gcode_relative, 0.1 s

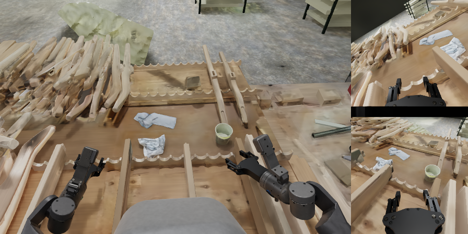R 479 -206 150, 85 41 -33, 46 -89 7, 55. L 516 292 128, 97 -7 -25, -16 -91 -37, 53. Camera -45 20 790, 76 -3 -65, -4 -100 0

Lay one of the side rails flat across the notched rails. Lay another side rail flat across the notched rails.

T1 G91 G1 X4.0 Y13.9 Z-2.1 A-6.8 B0.2 C2.5 S49.8
T2 G91 G1 X5.6 Y-8.7 Z-0.6 A6.2 B1.6 C-1.5 S47.9
